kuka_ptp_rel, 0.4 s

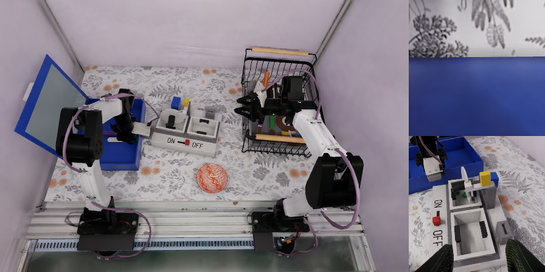R joints 3 84 65 -29 -57 -43, 349 -151 248, 33 85 -42, 93 -37 -1, 37. L joints -5 113 73 -49 0 85, 344 273 20, 0 0 -100, -100 0 0, 28. Camera -165 8 937, 50 -4 -87, -2 -100 4

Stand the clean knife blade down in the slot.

R: GRIP(37.9)
L: PTP_REL {A1 0.04, A2 0.00, A3 -0.01, A4 0.20, A5 -0.08, A6 -0.05}
L: GRIP(5.3)
